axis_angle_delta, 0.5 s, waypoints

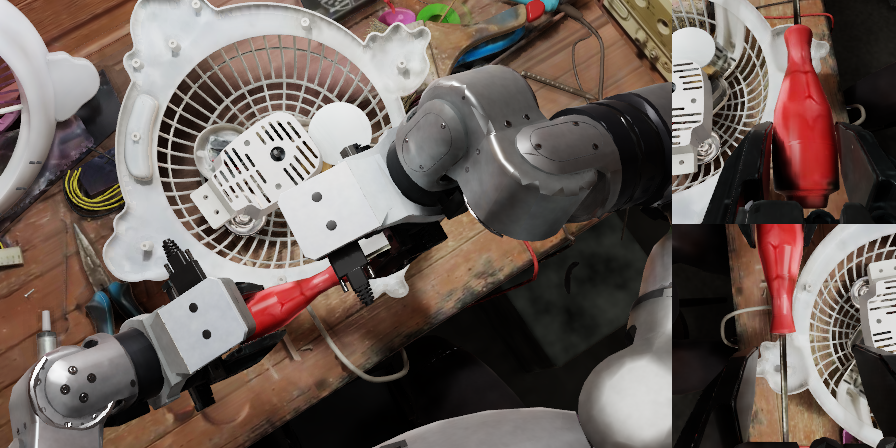R 200 -52 195, -3 42 -91, 100 8 0, 51. L 179 31 154, 7 -78 -62, -100 -5 -4, 33. Camera 87 9 782, 21 -9 -97, -39 -92 0

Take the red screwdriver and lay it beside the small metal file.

right position: -0.5 -0.5 -0.3; rotation: 0.02 0.57 -0.82 1.5; gripper: 5.2
left position: 0.7 -1.4 0.2; rotation: 0.39 -0.77 -0.50 1.1; gripper: 1.7
